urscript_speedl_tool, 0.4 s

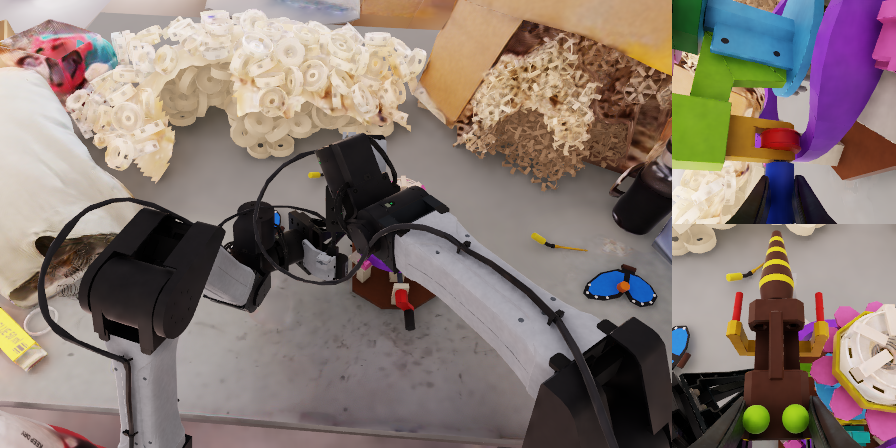R 37 529 471, 0 64 77, 100 0 1, 30. L 6 660 516, 81 21 55, 0 94 -35, 13. Camera 752, 0 78 62, 100 0 0

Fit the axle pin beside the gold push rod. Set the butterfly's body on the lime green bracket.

speedl(in_tool([0.002, 0.001, 0.007, 0.00, 0.00, 0.00]), a=5) # right
rq_move(255) # right
speedl(in_tool([0.000, 0.000, 0.000, 0.00, 0.00, 0.00]), a=5) # left
rq_move(234) # left
